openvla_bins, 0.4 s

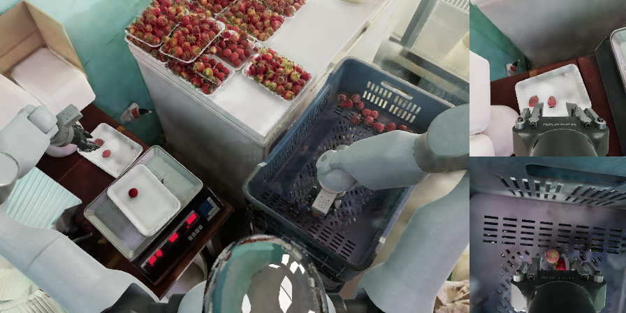R 251 163 1157, 2 44 90, -85 -47 24, 43. L -466 -48 1274, 15 10 98, 63 76 -18, 43. Camera 1277, -2 -44 -90

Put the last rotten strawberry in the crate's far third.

129 133 137 128 128 128 108 128 128 128 128 128 128 110
